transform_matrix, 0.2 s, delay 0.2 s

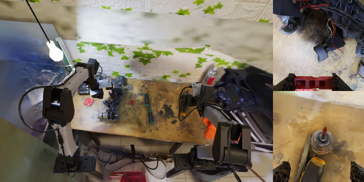R 350 -335 92, 69 7 -72, 9 -100 -1, 69. L 372 201 92, -1 -20 -98, -97 -24 6, 43. Camera -140 7 938, 53 -2 -84, -2 -100 1
right matrix: 0.721 0.087 0.687 0.350 0.058 -0.996 0.065 -0.335 0.690 -0.007 -0.724 0.092; gripper: 0.069
left matrix: 0.245 -0.970 -0.008 0.372 -0.951 -0.239 -0.195 0.201 0.188 0.055 -0.981 0.092; gripper: 0.043

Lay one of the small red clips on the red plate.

right gripper: 0.070
left matrix: 0.180 -0.983 0.029 0.369 -0.953 -0.182 -0.243 0.277 0.244 0.016 -0.970 0.082; gripper: 0.032
